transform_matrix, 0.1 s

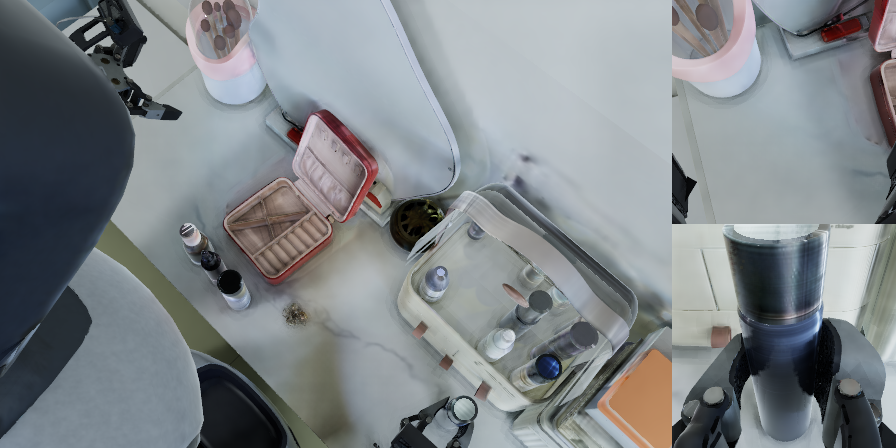R 325 -300 74, 100 3 -1, 3 -100 0, 40. L 353 341 225, 78 -23 -58, -27 -96 1, 121. Camera 149 -224 1021, 26 25 -93, 70 -71 0
right matrix: 0.009 0.025 1.000 0.325 -0.001 -1.000 0.025 -0.300 1.000 -0.001 -0.008 0.074; gripper: 0.040
left matrix: 0.560 -0.273 0.782 0.353 -0.153 -0.962 -0.227 0.341 0.814 0.008 -0.580 0.225; gripper: 0.121

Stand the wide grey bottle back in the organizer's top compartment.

right matrix: 0.000 0.025 1.000 0.325 -0.001 -1.000 0.025 -0.300 1.000 -0.001 0.000 0.075; gripper: 0.028
